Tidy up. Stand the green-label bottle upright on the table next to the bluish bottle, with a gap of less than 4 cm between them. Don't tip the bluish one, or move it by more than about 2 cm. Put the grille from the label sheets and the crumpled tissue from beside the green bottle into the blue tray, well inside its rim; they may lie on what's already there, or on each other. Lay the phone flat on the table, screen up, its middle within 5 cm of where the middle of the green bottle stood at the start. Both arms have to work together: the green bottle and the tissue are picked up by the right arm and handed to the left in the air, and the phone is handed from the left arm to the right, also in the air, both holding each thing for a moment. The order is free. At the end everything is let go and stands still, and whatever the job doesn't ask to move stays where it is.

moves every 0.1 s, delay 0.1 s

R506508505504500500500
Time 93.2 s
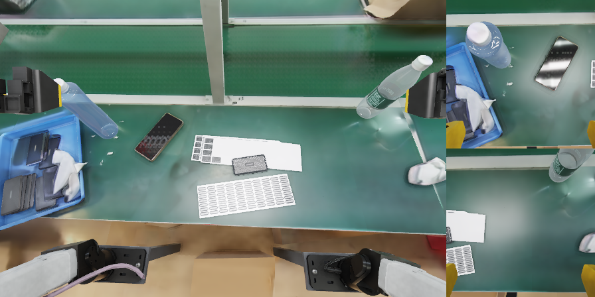C566 R584567295501589545600501496094 L412567301504588547600498496094

R511516510507500500500
R516523513511499500500
R517523513514498500500
R517524513515497500500
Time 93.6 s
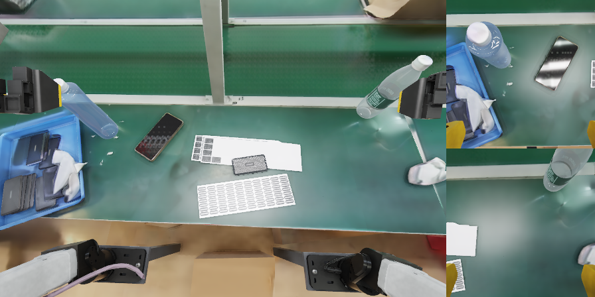C566 R590575302504584554600500494094 L412567301504588547600498496094

R515525513514497501500
R514525513514496501500
R513525514514496501500
R513523513514496501500
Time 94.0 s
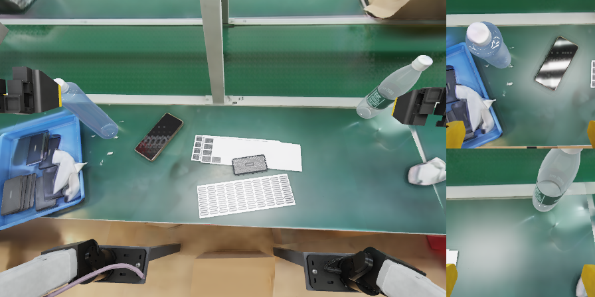C566 R598586308505574567600499494094 L412567301504588547600498496094

R512522513514496502500
R512521513514496502500
R511523514513496502500
R510526514511496502500
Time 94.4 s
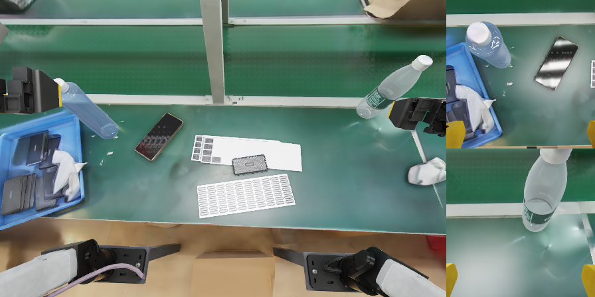C566 R604592313506563577600498494094 L412567301504588547600498496094

R510528513510496503500
R511527512510497503500
R511526512510497503500
R509526511509497504500
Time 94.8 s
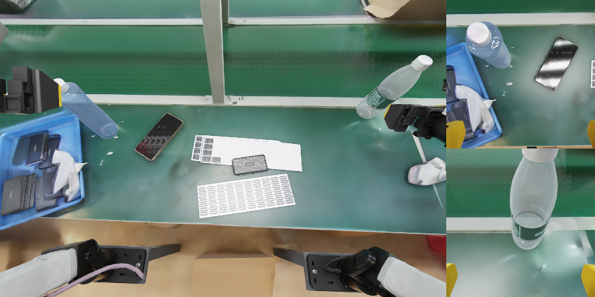C566 R610600318505551586600497495094 L412567301504588547600498496094

R509525511508497504500
R508523510508498505500
R508522509507498505500
R503515504504498506500
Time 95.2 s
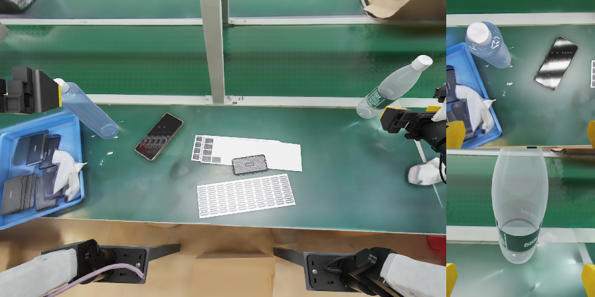C566 R615608323505540591600496497094 L412567301504588547600498496094

R499509500501499506500
R497501499502499504500
R499498500502499503500
R498500499501499503500
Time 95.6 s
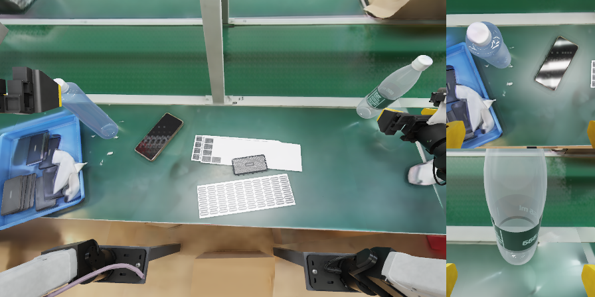C566 R615611324503540592600498498094 L412567301504588547600498496094

R499500499
hold
hold
hold
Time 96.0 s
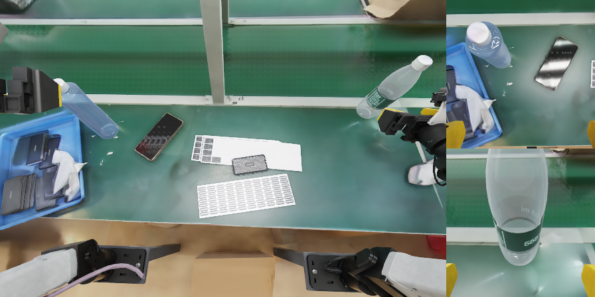C566 R615610323502539592600500498094 L412567301504588547600498496094

hold
hold
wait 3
R501506511504500499500
R500512521508500499500
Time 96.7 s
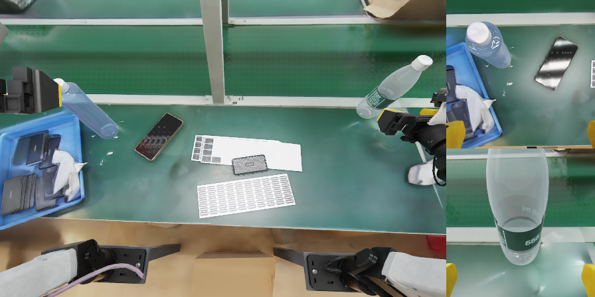C566 R615610324502538593600500498094 L412567301504588547600498496094

R498523529509500502500
R494528531508500504500
R493525531507500504500
R495515523504501504500
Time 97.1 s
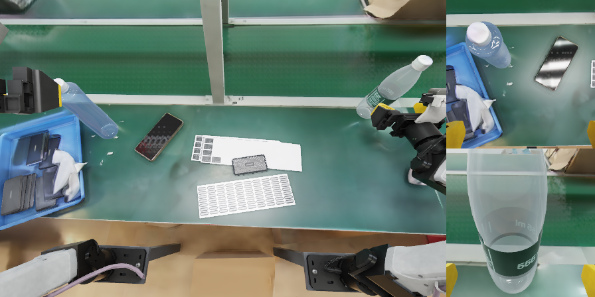C566 R616618333501524597600499499094 L412567301504588547600498496094

R499505523503502502500
R503495526504502499500
R503494528505501498500
R502495525504501498500
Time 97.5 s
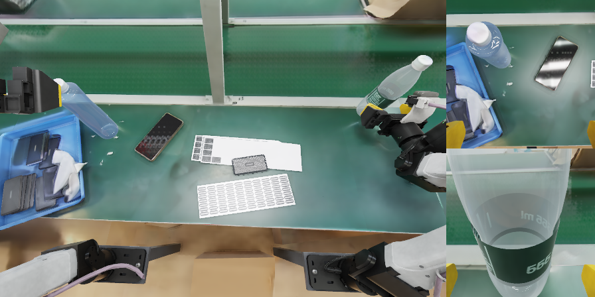C566 R615622337501524597600502499094 L412567301504588547600498496094

R501495522503501499500
R501494520503501498500
R501493520504501498500
R501493520504501498500
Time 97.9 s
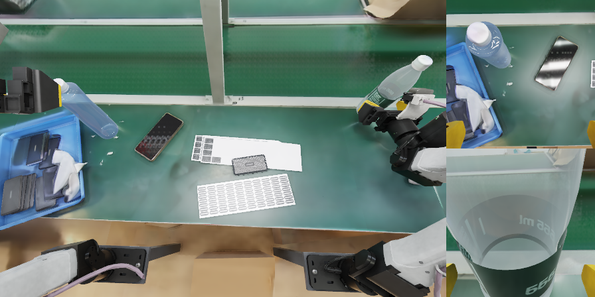C566 R615624341501523597600503498094 L412567301504588547600498496094

R501494519503501498500
R501493517503501498500
R501491515503501498500
R500490513503501498500
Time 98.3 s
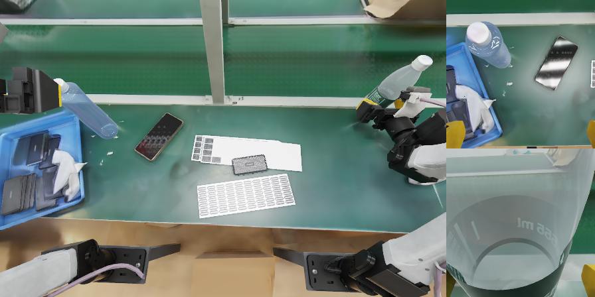C566 R616625343501522598600503498094 L412567301504588547600498496094

R500490512503501498500
R500490512503500498500
R500490512503500498500
R499492509
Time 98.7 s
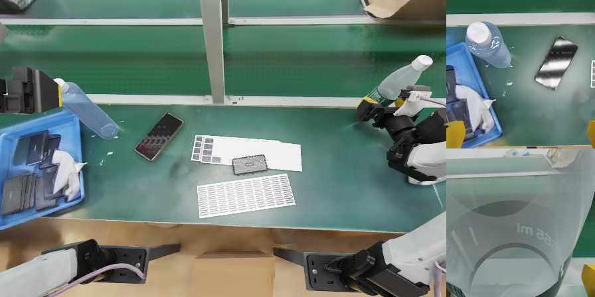C566 R616624345501521598600502498094 L412567301504588547600498496094

R500496505
R500499502
hold
hold
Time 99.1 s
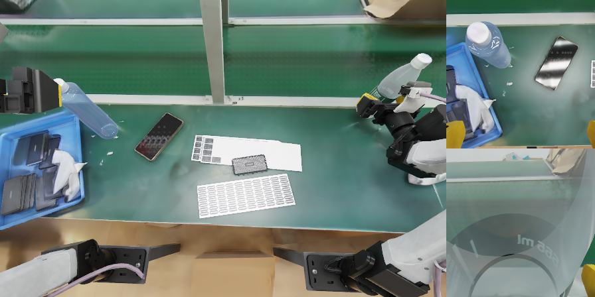C566 R616623346502519598600501498094 L412567301504588547600498496094

hold
R500500500500500500460
R500500500500500500460
R500500500500500500460
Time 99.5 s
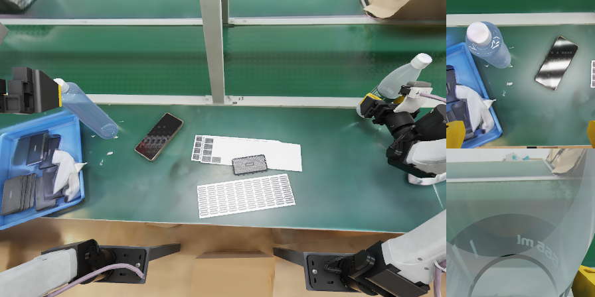C566 R616623346502519598600502498063 L412567301504588547600498496094

R500500500500500500460
R500500500500500500460
R500500500500500500460
hold
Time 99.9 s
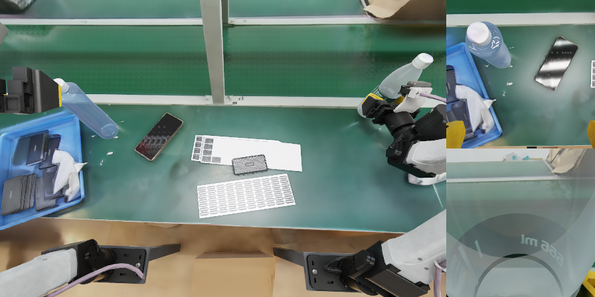C566 R616623346502519598600502498063 L412567300504588547600498496094

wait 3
R496489500500498500490 L506502501502502499500
R492479499500497500490 L512503501503505498500
R483470497500493499490 L522505502506509496500
R475462495502490498490 L532504501510513494500
R461460492505484497490 L541505501512516493500
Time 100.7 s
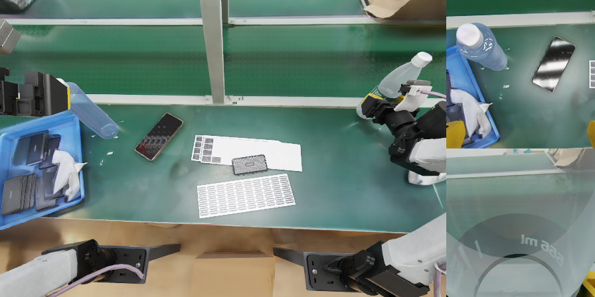C566 R613622346499525597600505500063 L416570302508586550599496491094

R450462488506480497490 L547507500513519491500
R436474481504475497490 L549508500512520491500
R427482477504472497490 L550509499512521490500
R422484475504470497490 L550509499512521491500
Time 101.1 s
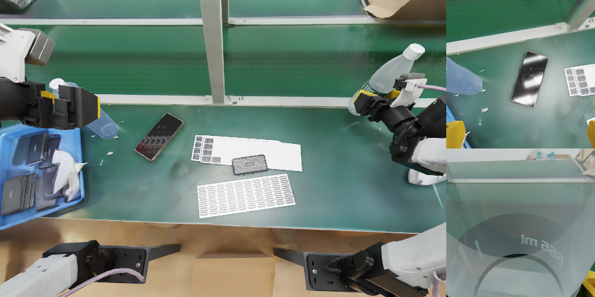C566 R598616343480523595598505519063 L430574304525577559595492471094

R421483474505469498490 L549509498511520491500
R422481473505469498490 L547508497510520491500
R422482472505469498490 L544508497510519491500
R423483470506469498490 L543508496510518491500
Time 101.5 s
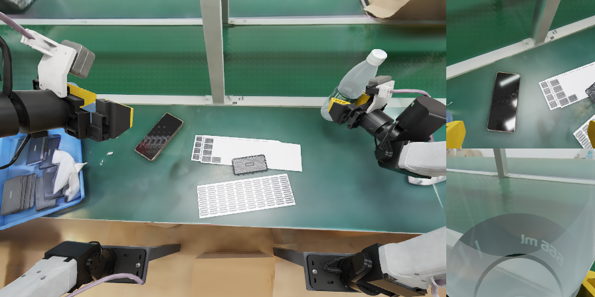C566 R576615339456522587590506544063 L443577305540568562588490454094

R424484470506469498490 L542507495510518492500
R425486469505470499490 L540507495509518492500
R426486468506470499490 L539506496508517493500
R428485467506470500490 L538507495508517493500
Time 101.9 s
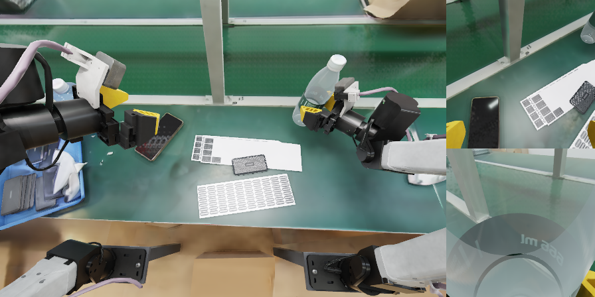C566 R552614333432522570573506569063 L456581306556557561578490438094

R429485468505470500490 L537508496508517493500
R430484470506470500490 L536511496507516494500
R431480474508471501490 L535512495506516495500
R432478477509471502490 L534511495506516495500
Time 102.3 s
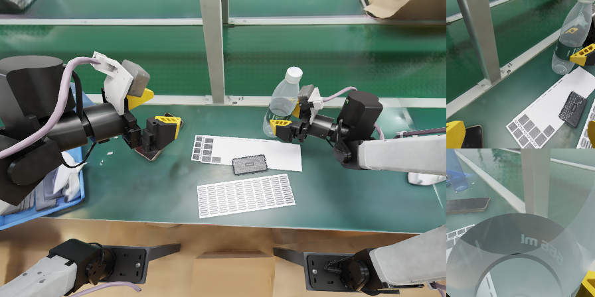C566 R525614323413522543546507589063 L468583307570544556566493425094

R433484476507471502490 L533511496507516495500
R440490477505473501490 L532511495506516496500
R446490478505475502490 L530512494506515496500
R459488483505480502490 L525509494505513497500
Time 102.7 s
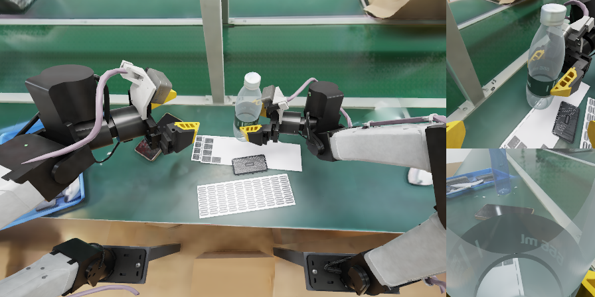C566 R503612317404521519520506598063 L478586308579535550554497416094

R468488486505483503490 L521508494504511498500
R483489490505489503490 L514505494502508499500
R493490493505492503490 L508502495502506499500
R498491495504495502490 L505501495501504500500
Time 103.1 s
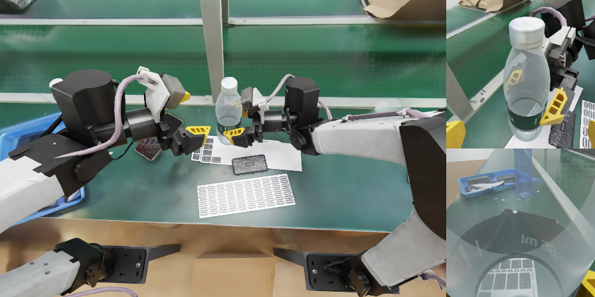C566 R496612315403520509510505599063 L482588307583533545549498413094

R499491496504495502490 L504500496501504500500
R499490496503496502490 L504501496501504500500
R499490496503496502490 L504501496501503500500
R499491497503496502490 L503500497
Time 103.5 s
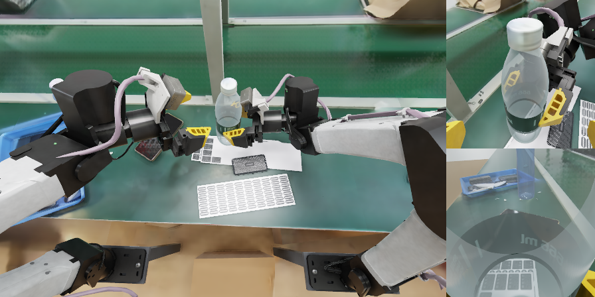C566 R495611314402520507508504600063 L483588307584533544547498412094

R500492498502497502490 L502500498
R500494499
R501496499
R501497500
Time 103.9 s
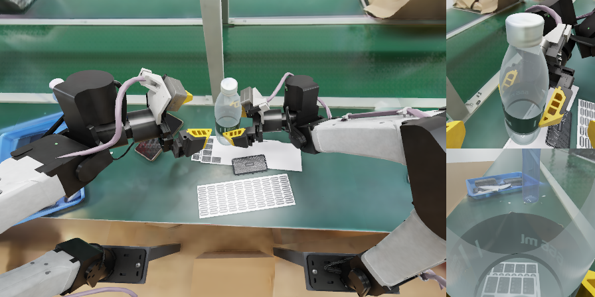C566 R495610314402519505505503600063 L483588306584533543546498411094

R501497501
R501498501
R501498501
R501498501
R501498501
R501498501
R501498501
R501498501
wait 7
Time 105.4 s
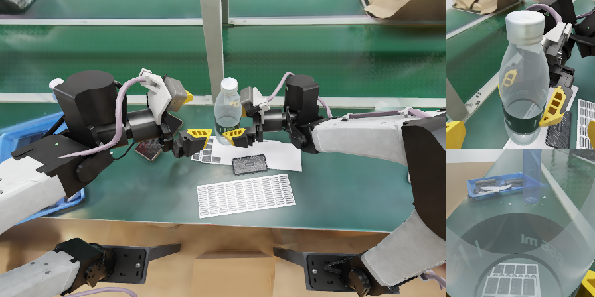C566 R495610313402518504505503600063 L483588306584532543546498411094

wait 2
L508503504
L515506508
L522510513
L523508517
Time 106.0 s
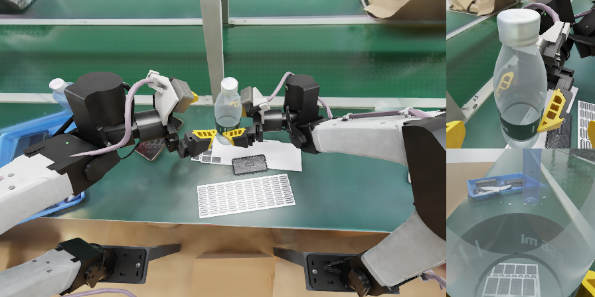C566 R495610314402518504505503600063 L488591307585533541544499410094

L522501519
L515491517502497498500
L512488516502497498500
L512489514502497498500
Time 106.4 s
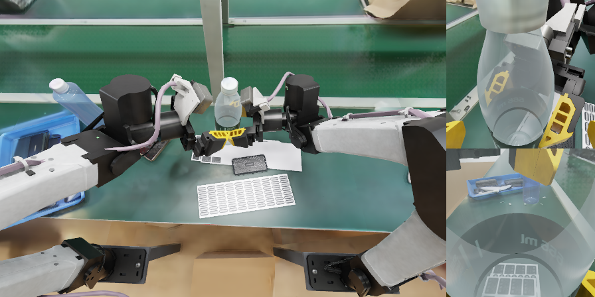C566 R495610314402518504505503600063 L493595310584535541544498410094

L513490514502498498500
L511490513502498498500
L510489513502498498500
L510488513502498498500
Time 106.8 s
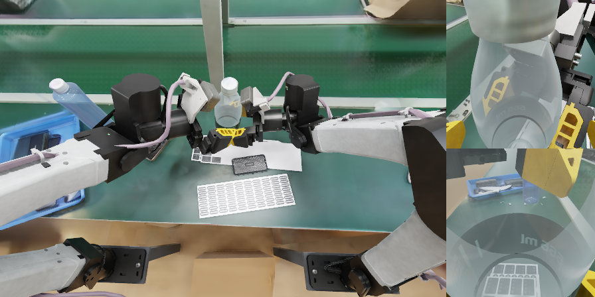C566 R495610314402518504505503600063 L496596311584535541544498410094

L510488513501498497500
L510488513501498497500
L508488511501498498500
L505487509502498498500
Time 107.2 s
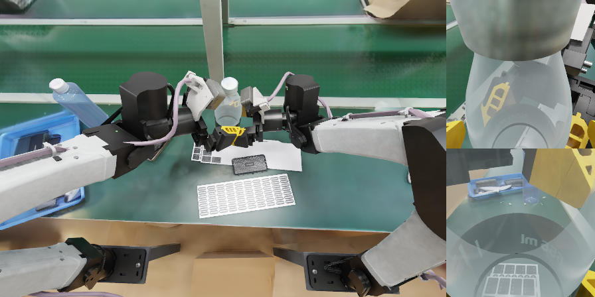C566 R495610314402518504505503600063 L498597313584535541544498410094

L504486508502498498500
L503487508502498498500
L503487508502498498500
L503487508502498498500
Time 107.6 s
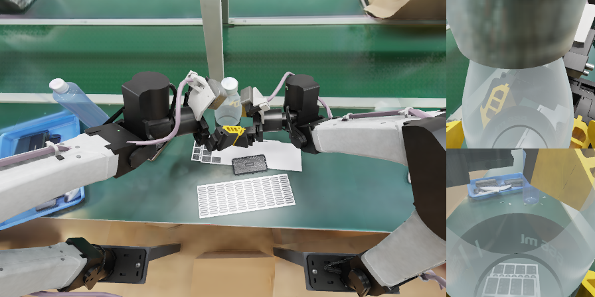C566 R495610314402518504505503600063 L499597313584535541544498410094

L502489506
L501494503
L500498502
hold
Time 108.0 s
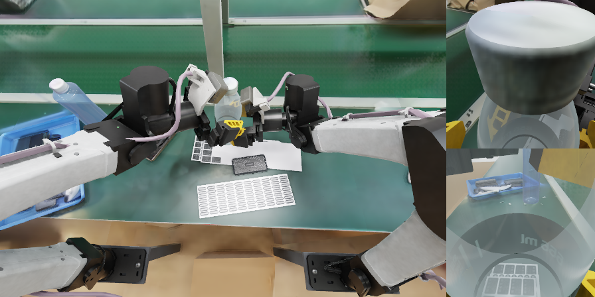C566 R495610314402518504505502600063 L500594315584533543546499411094

L500500500500500500460
L500500500500500500460
L500500500500500500460
L500500501500500500460
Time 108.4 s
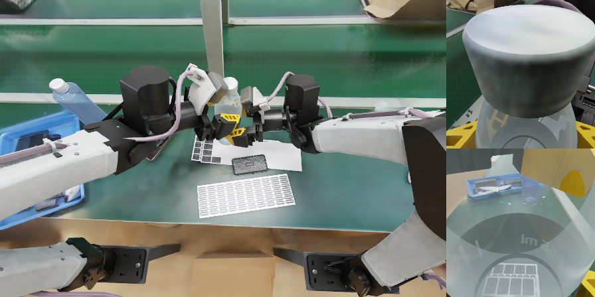C566 R495610314402518505505503600063 L500594315584533543545499411061

L500500501500500500460
L499500501500500500460
hold
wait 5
R500500499500500500532
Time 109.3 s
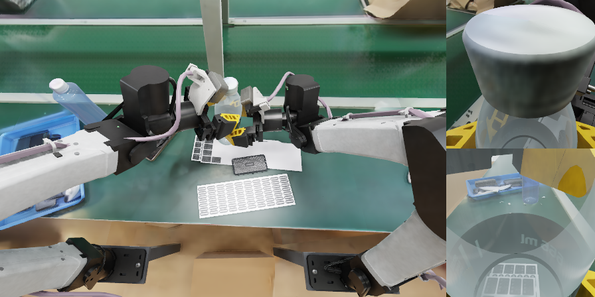C566 R495610314402518505505503600063 L500594315584533543545499411060

R500500499500500500532
R500501499500500500525
R500504499 L501496499
R500506500 L500495499
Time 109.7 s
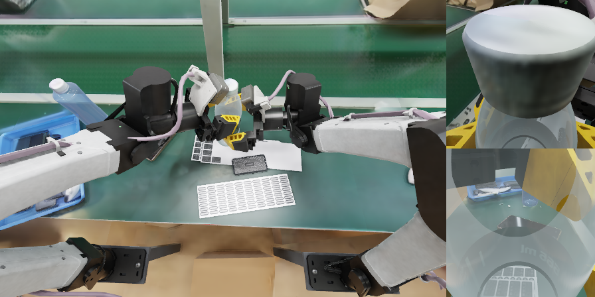C566 R495608314402518505505501600093 L500595315584534542545498411060

R500506500 L500495499
R504506500 L500495499
R507506499 L500495499
R513506498 L494495502501495499490
R519506497 L487496504501490499490
R523505497500500498500 L475497508501481499490
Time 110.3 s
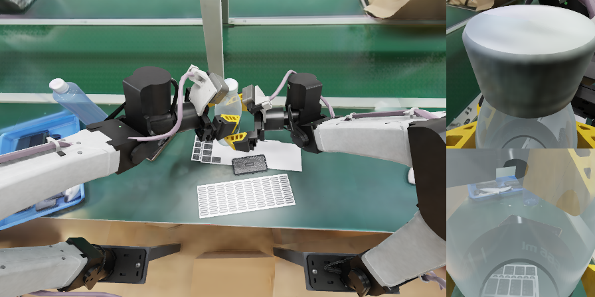C566 R497608314402518505505502600093 L500595316583534544547499412060

R523504494 L465500509500474500490
R521502493502498498500 L457505512498469500490
R519503492502497498500 L453506515498465500490
R516503493504497498500 L451507516498464500490
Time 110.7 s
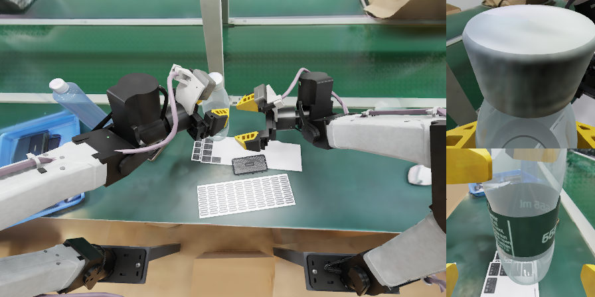C566 R504610313402521504506507600093 L489593319569532565568500427060

R513499496506496498500 L449506516499462500490
R511497498507496498500 L449506515499462500490
R509493502509496498500 L448506514499462500490
R508492503510496498500 L447507513499462500490
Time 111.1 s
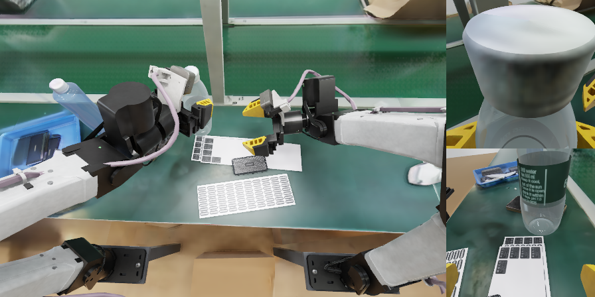C566 R508612311403525501503509600093 L478593324546532583587500451060

R507493503510496498500 L445508511499461500490
R507493502510496497500 L445509510499461501490
R507494502509497497500 L445508510499461501490
R507496503509497496500 L446506511500461501490
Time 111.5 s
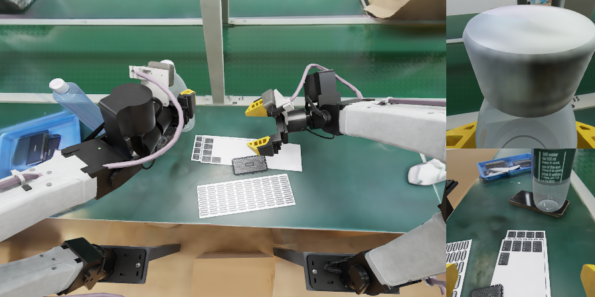C566 R510612310404529497499507600093 L462594328511533594599500489060

R507497504508497495500 L447504513501461500490
R507498504508496495500 L448500514502461500490
R507500505509496494500 L446498513502460500490
R507504505508496493500 L444498512503459500490
